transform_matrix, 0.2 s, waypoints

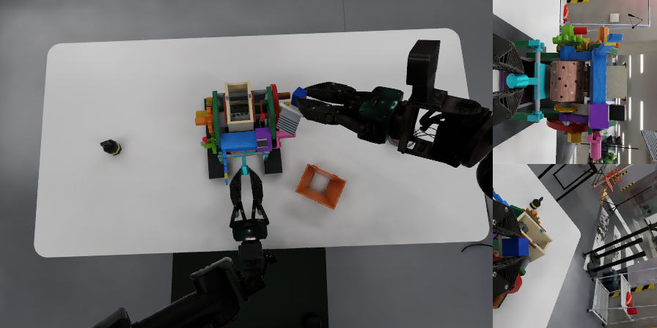R 505 -115 286, 42 79 -45, 71 -60 -37, 24. L 398 0 67, 100 5 -8, 5 -100 1, 18. Camera 284 -8 867, 17 1 -99, -3 -100 -1
right matrix: 0.560 0.713 0.421 0.505 0.168 -0.596 0.785 -0.115 0.811 -0.369 -0.454 0.286; gripper: 0.024
left matrix: 0.077 0.054 0.996 0.398 0.012 -0.999 0.053 0.000 0.997 0.007 -0.077 0.067; gripper: 0.018

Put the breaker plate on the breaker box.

right matrix: 0.423 0.818 0.390 0.517 0.252 -0.519 0.817 -0.089 0.870 -0.248 -0.426 0.296; gripper: 0.011
left matrix: 0.077 0.054 0.996 0.397 0.010 -0.999 0.053 0.000 0.997 0.006 -0.077 0.067; gripper: 0.003
